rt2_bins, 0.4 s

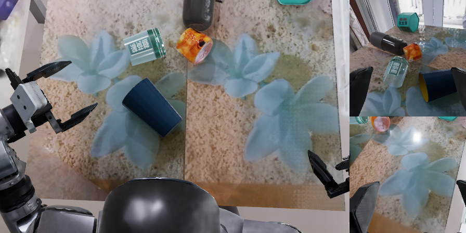R 171 -268 198, 73 34 -59, 41 -91 -2, 81. L 252 175 192, 60 -78 -18, -80 -57 -18, 81. Camera 19 -9 897, 26 2 -97, 7 -100 0

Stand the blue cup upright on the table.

0 128 128 128 128 128 128 0 140 77 122 169 117 57 0
